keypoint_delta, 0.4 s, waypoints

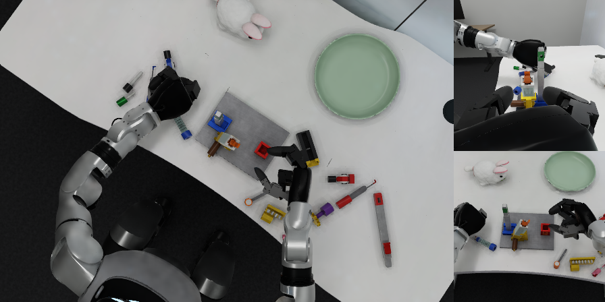R 80 1258 71, -82 19 54, 56 4 83, 37, tips -11 51 135, -12 97 133, -47 33 64. L -126 1360 256, -14 77 62, 98 1 21, 33, tips 6 60 125, 9 102 132, 44 39 55. Camera 1392, 0 100 7, 100 0 0

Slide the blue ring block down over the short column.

R500500500496500495504500505t500501500i500500500m500500500 L498520518515501503485501495t501496501i501504501
